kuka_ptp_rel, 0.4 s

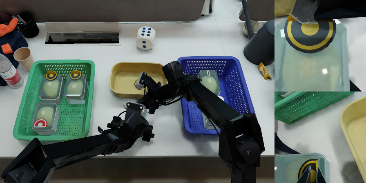R joints 24 123 96 -36 -47 -33, 405 7 96, -4 79 -61, 92 -22 -34, 11. L joints -48 105 59 -8 -23 -26, 343 25 41, 62 -15 -77, -24 -97 -1, 77. Camera -1 4 872, 51 1 -86, 2 -100 0

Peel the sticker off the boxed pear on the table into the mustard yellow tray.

R: PTP_REL {A1 -0.11, A2 -0.15, A3 0.25, A4 -0.45, A5 -0.30, A6 -0.13}
R: GRIP(0.0)
L: PTP_REL {A1 -0.02, A2 -0.04, A3 0.14, A4 -0.18, A5 -0.01, A6 -0.01}
L: GRIP(63.0)
